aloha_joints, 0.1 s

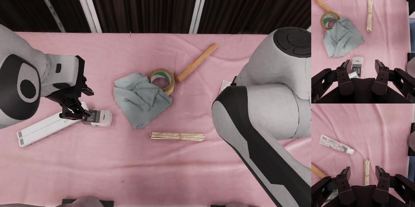R joints 6 -38 7 -162 4 124 53, 315 -184 241, -1 -1 -100, -100 -1 1, 54. L joints -4 -39 12 -162 -14 122 55, 320 226 254, 2 -34 -94, -100 -5 0, 54. Camera 88 31 871, 36 0 -93, 4 -100 1
[-0.077, -0.683, 0.215, -2.827, -0.245, 2.124, 0.960, 0.63, 0.101, -0.665, 0.120, -2.829, 0.077, 2.162, 0.925, 0.64]

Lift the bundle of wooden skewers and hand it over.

[-0.168, -0.611, 0.378, -2.887, -0.433, 2.208, 1.159, 0.64, 0.158, -0.567, 0.196, -2.890, 0.136, 2.325, 1.009, 0.64]
